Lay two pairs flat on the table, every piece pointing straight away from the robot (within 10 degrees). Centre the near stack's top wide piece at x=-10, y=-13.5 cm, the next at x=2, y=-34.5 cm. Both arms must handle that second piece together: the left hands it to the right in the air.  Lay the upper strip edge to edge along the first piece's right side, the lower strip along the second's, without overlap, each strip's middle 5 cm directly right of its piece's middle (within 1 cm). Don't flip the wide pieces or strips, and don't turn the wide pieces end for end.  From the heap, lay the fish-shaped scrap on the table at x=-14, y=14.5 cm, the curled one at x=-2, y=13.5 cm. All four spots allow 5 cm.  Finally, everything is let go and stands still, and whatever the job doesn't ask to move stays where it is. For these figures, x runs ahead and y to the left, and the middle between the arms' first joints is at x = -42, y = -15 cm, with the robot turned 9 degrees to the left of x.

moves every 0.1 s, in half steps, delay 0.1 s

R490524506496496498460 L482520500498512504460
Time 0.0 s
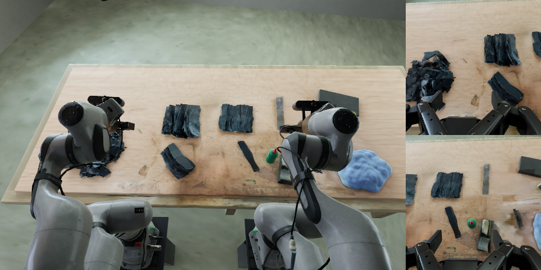C558 R594700378501587549600501495089e575653228 L413699384500588547600503493089e427650234

R479548512490494498460 L465542498495524510460
R473562520489492499461 L453556500494528508460
R475554523490492498471 L457552502495530510469
R476552518490492498481 L459548501495530510479
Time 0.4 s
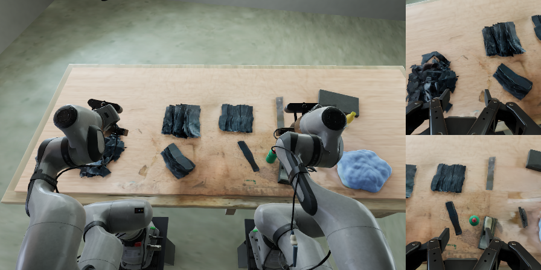C558 R590709380500590543600500499067e577649232 L407707384502590544597508479066e425649236

R474554516490492498491 L457550499495528510489
R476556518490492498500 L456550501495528510500
R476556518490492498500 L456550501495528510500
R476554518490494498500 L457550502495528510500
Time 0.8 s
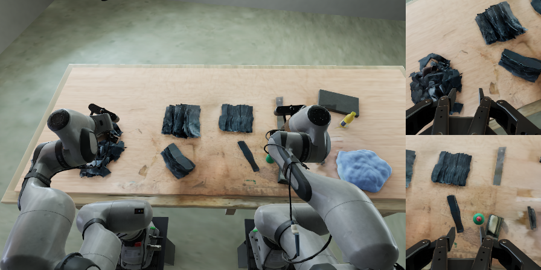C558 R584722383499594535600498507048e579640242 L397718383505592539588514456045e420644241

R474554519490494498500 L457550502495528510500
R474554519490492498500 L457550502495528510500
R474554519490492498500 L456550501495528510500
R474554519490492498500 L454550502493528511500
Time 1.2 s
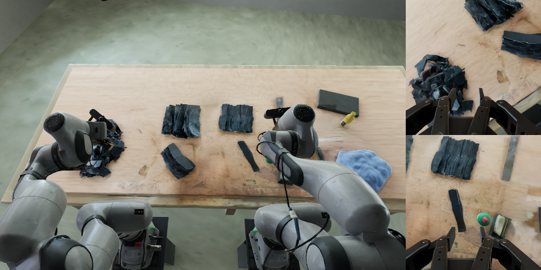C558 R579734386499596528599497512048e580632255 L389729383506594534576518437045e415639248

R474554519490492498500 L454550502493528511500
R474554519490492498500 L454548502495530510500
R476554521490492498500 L456548501495530510500
R474554519489492499500 L455550499495528510500
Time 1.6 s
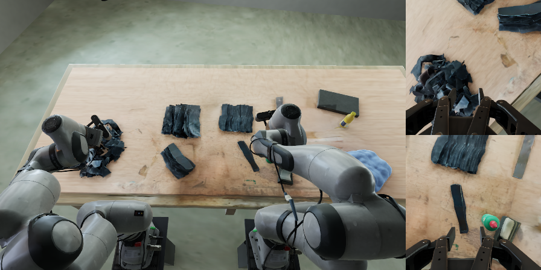C558 R574745389500598520598496519048e580626271 L380739382505596529559520421045e410634257

R473554520489492499500 L456550501495528510500
R473554520490492498500 L456552503495528510500
R474554519490494498500 L454550502496528511500
R476556518490494498500 L454550502495528512500
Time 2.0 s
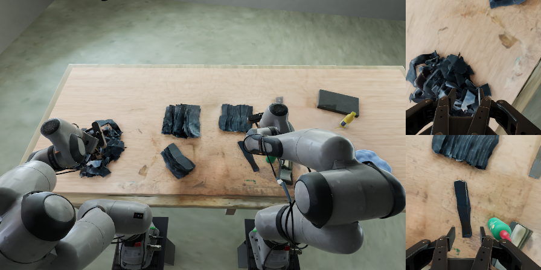C558 R570756392500599513597496524048e578624287 L372748382504597524541520411045e406630267

R476556521490492498500 L455550499493528511500
R474556519489490499500 L457550499493530511500
R476556518487492498500 L460550502493530511500
R480552517492494499500 L470550502496520508500
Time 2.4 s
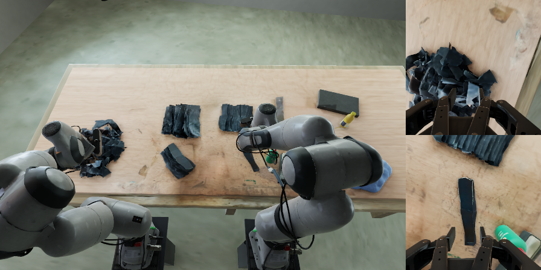C558 R564769396502600504595497531048e574625305 L362760381500598518516518403045e403627282

R485546513 L476544502498510504500e489498562
R491536508498500501500 L483536501501508502500e492500549
R495518504 L488518502
R495514504 L493516501
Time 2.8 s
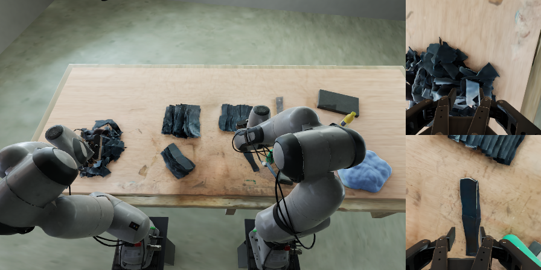C558 R562778397502600501594498533048e572628316 L358768381499598518507518402045e401627293

R497516503 L498520501
R497522500 L497522500
R498520501 L498518501
R498514501 L497516500
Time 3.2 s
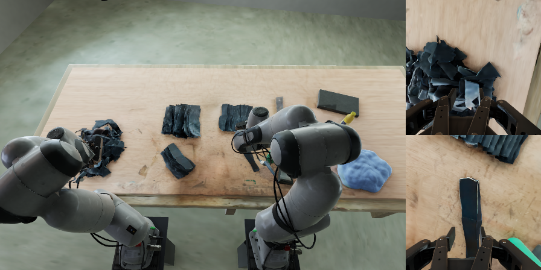C558 R562781398502600500594498533048e571629320 L358771382499598518507518402045e402627299

R498514501 L497516500
R497514503 L497516500
R497512503 L499514498
R497506503 L496508498
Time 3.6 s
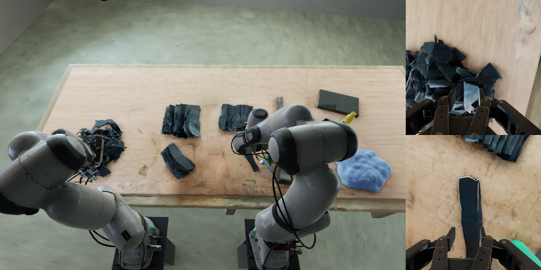C558 R562784398502600501594498533048e570630322 L358774382499598518507518402045e402627303

hold
hold
hold
hold
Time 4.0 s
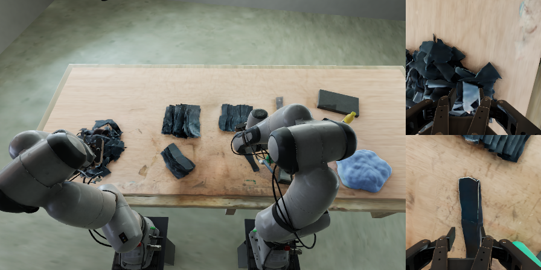C558 R561785398502600501594498533048e570631324 L357775382499598518507518402045e401627304

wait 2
R500524503 L500524500
R500548503 L499550498
R500552503 L503556503e429526518
R500536503 L500556503e429528518
R500510503 L496540501e452522514
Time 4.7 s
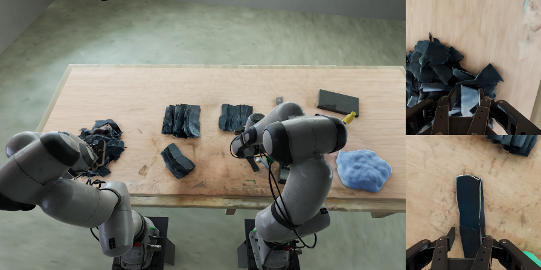C558 R561793398502600501594498533048e569634330 L357781382499598518507518402045e396629306

R501504502 L497516503
R500500500 L500500500
L500500500
hold
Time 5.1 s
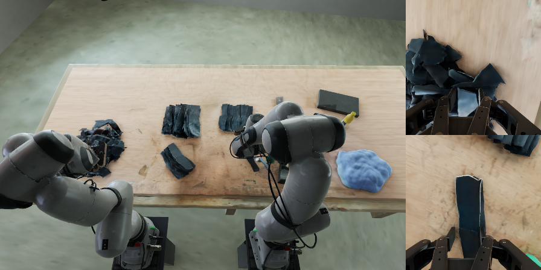C558 R561794398502600501594498533048e568635331 L357784382499598518507518402045e391631308

hold
hold
hold
R502502499
L501502502
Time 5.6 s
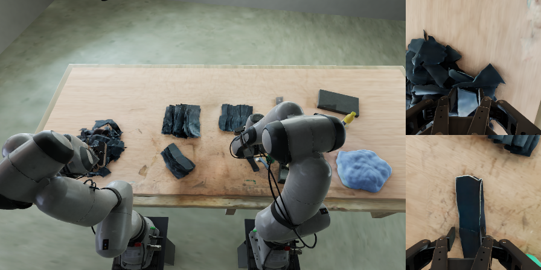C558 R561794398502600501594498533048e568635331 L357784382499598518507518402045e391631308

R502502499499500498460 L501502502500502500460
R502502499499500498460 L501502502500502500460
R502502499499500498460 L500500503500500500460
R495504497500498500465 L501500504502498499464
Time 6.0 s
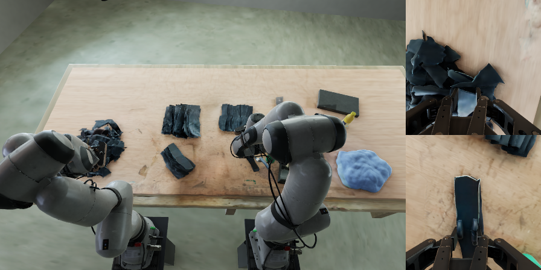C558 R562794399502600501594497533035e569635331 L357784382499599517506517402035e392631308

R496490495500500500465 L500490500502500499465
R497474497500500500465 L500480497502500499465
R494446490 L508454491499500498465
R491428484 L517432489
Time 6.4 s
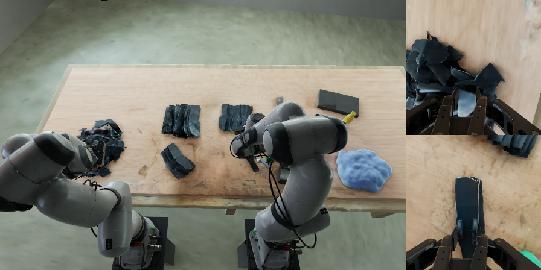C558 R561791398502600501594498533035e569633328 L357781382499598519506519402034e394630306

R493454485 L515448490e565476471
R500488494 L511468488e539486475
R505510503 L508482488e524492482
R502502506 L506492492e516496494
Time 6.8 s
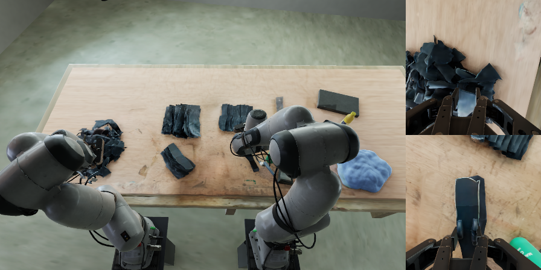C558 R560783395502600500594498533035e570629320 L358774381500598518506518402034e402627302

R501494504 L504500499
R503496503
hold
hold
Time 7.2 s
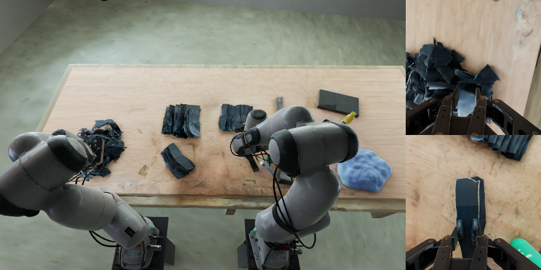C558 R560783396502600501594498533035e570630320 L359774381500598518506517402034e403626302

hold
hold
hold
hold
hold
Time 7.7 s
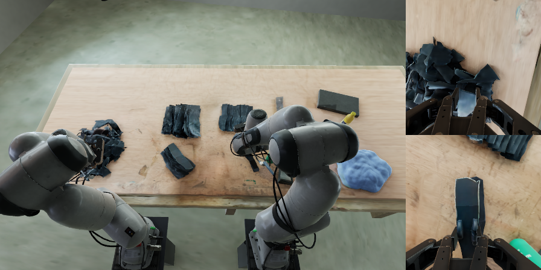C558 R560783396502600501594497533035e570630321 L359774381500598517506517402034e403626302

R476500481500510500490 L528500500
R452500465500520500490 L558500501
R436500452500522500490 L574498501
R441500455501522502490 L568498500
R448502460501524502490 L567500501
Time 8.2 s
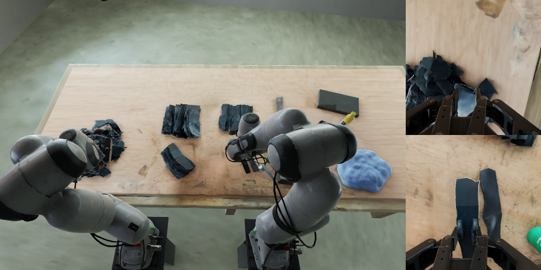C558 R550784389503600500598498520035e568629318 L370774381500599517506517402034e405626299

R444502458501524502490 L569502502
R440500457500524503490 L567502501501496502490
R443500457500524503490 L562502500501492502490
R444500458501522502490 L550504500498480501490
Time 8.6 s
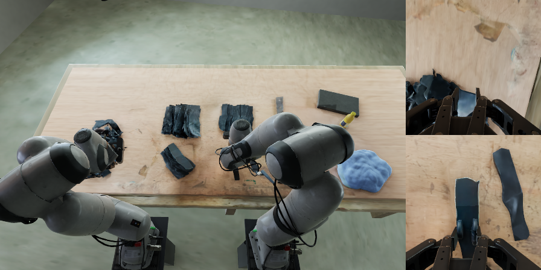C558 R539784381502600499600498502035e566628314 L384775381499599517508517402034e407625297

R443500457501522502490 L540504501496468501490
R443502457501528502490 L533504501494464502490
R447506459500532503490 L537506500494464502490
R457526468501518502490 L538506502496464501490
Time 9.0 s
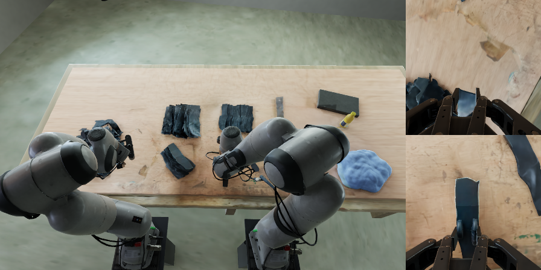C558 R527785372501600499598499482035e563628313 L393776381495599514531514406034e411625299

R469544476 L538506502496464501490
R487546490 L538506502494464502490
R496532501 L538508502494464502490
R500510506 L539508503494464502490
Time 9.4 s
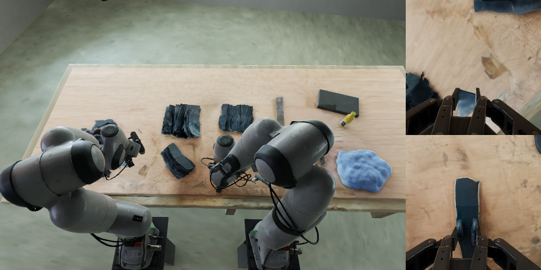C558 R522792368500600500597500477035e558630318 L402778381492599508556511418034e415625302

L543510501494464500490
R499500498500500500514 L544508502494466500490
R499500498500500500513 L544508502496466501490
R500492500500500500513 L544508502494464502490
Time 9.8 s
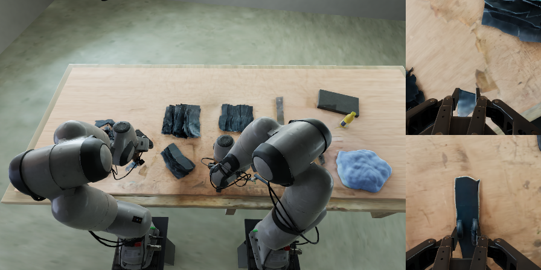C558 R522793368500600500597500477038e558631319 L411780381491600502576508435034e418625307

R500486500500500500507 L544510502494464502490
R502462499 L542508504494464500490
R503442497 L542508504494464500490
R522446510498494501512 L540508501494464500490
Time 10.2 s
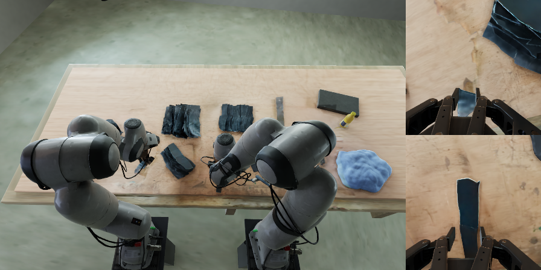C558 R522790369500600500597500477048e559630317 L419782381490599497589507455034e421625311

R541464523498486501512 L537508503494464502490
R555490534500482500510 L531510503496464501490
R554498536500480500500 L528508502494464500490
R551498533500480500500 L527528501497480500490
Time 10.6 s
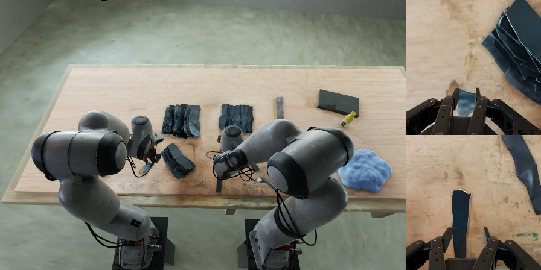C558 R530782374500600500599500488060e565627310 L427784381493599490599506484034e425627317

R554500536498480501500 L528546502
R554502536498480501500 L518548503
R552502537499482498500 L505532503
R551500536500482500500 L497508505
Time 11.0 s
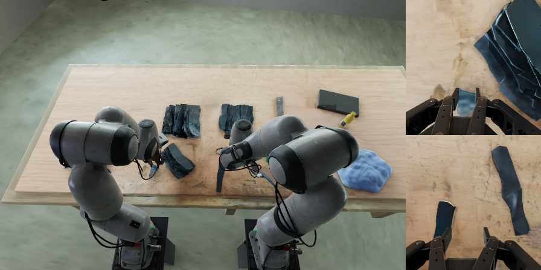C558 R541782381500600500600500502060e567627312 L431793381493599488599506489034e430630325

R551500536500480500500
R554500536498480501500 L501500502500500500514
R554502536500480500500 L501500502500500500514
R551502536500478500500 L501492502500500500514
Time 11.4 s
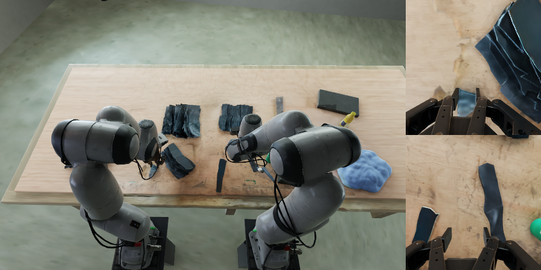C558 R552782389500600500599500517060e569628315 L431793381493599488599506489037e430630326

R552502534500476500500 L501486502500500500508
R547512534498482501500 L502462499
R540518529498490501500 L500448497
R520516514 L499458496
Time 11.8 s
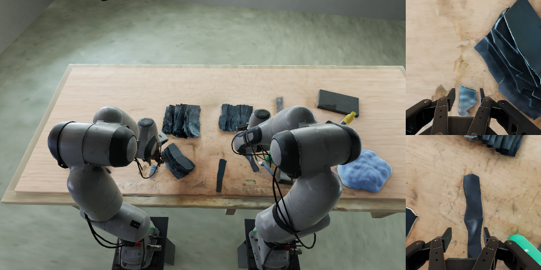C558 R563783396500600500595500531060e571629320 L432789382493599489599506489048e429629323

R504506505 L503472497501508502524
L509478498505512503524
L513470500505512503522
L503478495504506502512
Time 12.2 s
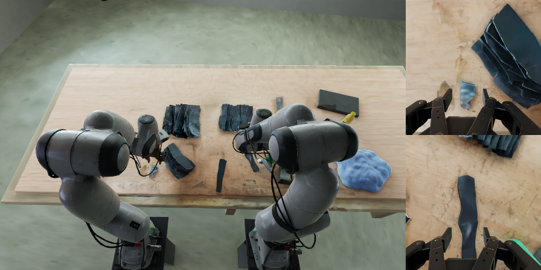C558 R565785397500600500595500532060e571630322 L433784382492599490599507485059e426627316

L503488497501506502500
L507490499504510502500
L510486499504510502500
L509486498505508503500
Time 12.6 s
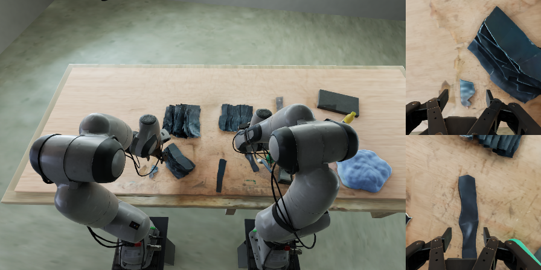C558 R564785397500600500595500532060e571630322 L435780382490599494597509478072e425625311

L506488498504508502500
L507486499504508502500
L504490499503506500500
L500496497
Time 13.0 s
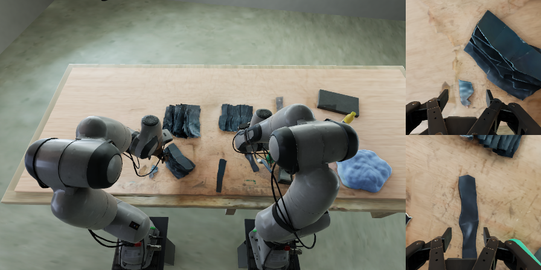C558 R564785397500600500595500532060e571630322 L436778382489599497596510473072e424625308

hold
hold
hold
hold
R500524500 L510498505501490504500
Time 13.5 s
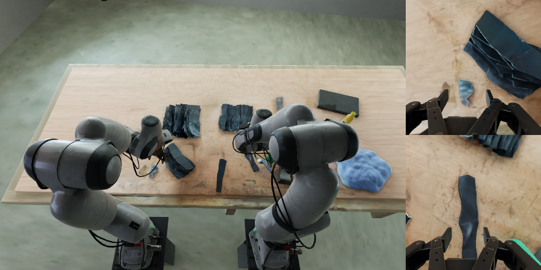C558 R564785397500600500595500532060e571631323 L436777382488599498595510472072e424625308

R498550501 L522500510500480506500
R498556501 L530500514499478508500
R498540504 L529504515500478506500
R500512506 L526502512500478506500
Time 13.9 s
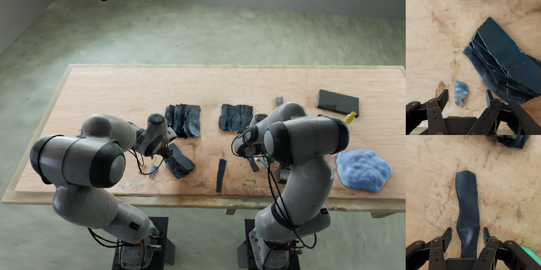C558 R564793396500600500595500532060e569634329 L441777384485599497598514485072e426625310

R500506503 L525500511500478506500
R500506503500498500460 L529500512498478507500
R500504503500498500460 L529502512500478506500
R500502503500500500460 L527504514500478506500
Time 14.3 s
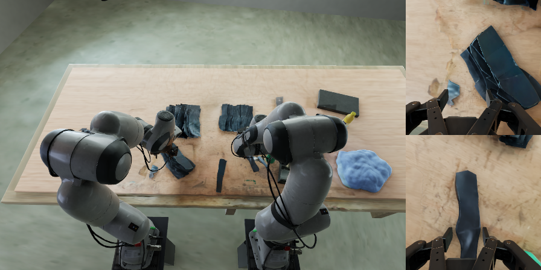C558 R564794397500600500595500533052e569635331 L446777386482598494598518502072e429626314

R501500502499500498460 L527502514500478506500
R500486500499500498460 L529500512498478507500
R500470500500500500460 L527500514498478507500
R503452495500504500460 L526502512500478506500
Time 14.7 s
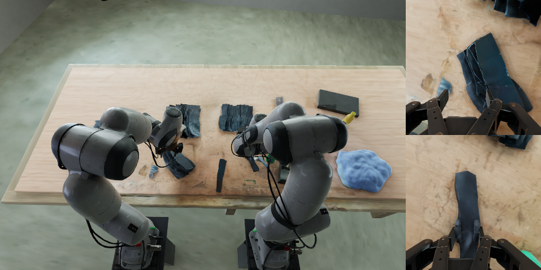C558 R564793397500600500595500533043e569634329 L452778389479597491596522518072e433628318

R507448484500508500490 L527502511500478506500
R512470477499520498490 L527502511500478506500
R512490471499530498490 L527502511498478507500
R515504469499534498490 L523502512500478506500
